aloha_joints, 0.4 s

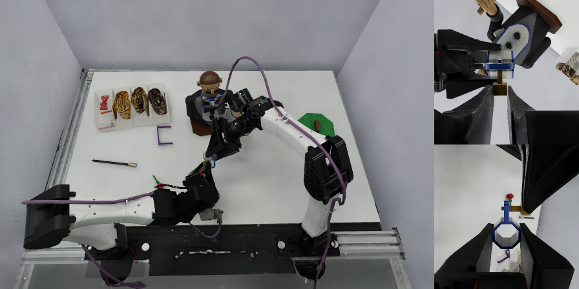R joints 30 105 85 -48 -46 30, 259 3 159, -15 75 -64, -11 63 77, 36. L joints -77 73 40 -7 -41 105, 210 24 169, 77 -40 -49, 1 78 -63, 16. Camera -170 17 962, 50 -3 -87, -2 -100 3
[-1.339, 1.274, 0.692, -0.115, -0.723, 1.827, 0.17, 0.530, 1.841, 1.488, -0.835, -0.811, 0.515, 0.39]

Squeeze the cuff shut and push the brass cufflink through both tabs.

[-1.344, 1.294, 0.686, -0.087, -0.727, 1.827, 0.00, 0.530, 1.841, 1.488, -0.836, -0.811, 0.515, 0.00]
